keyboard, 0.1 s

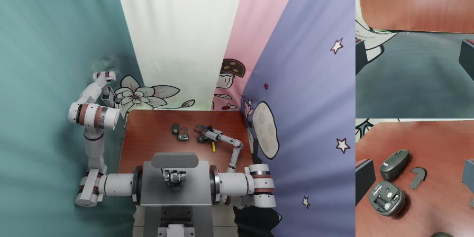R 131 1238 552, -72 44 53, 69 45 57, 78. L -396 976 565, -1 100 2, 2 2 -100, 78. Camera 1346, -1 89 46, 100 1 0

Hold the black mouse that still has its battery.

R> a9 r1 s5 i3 q6 l3
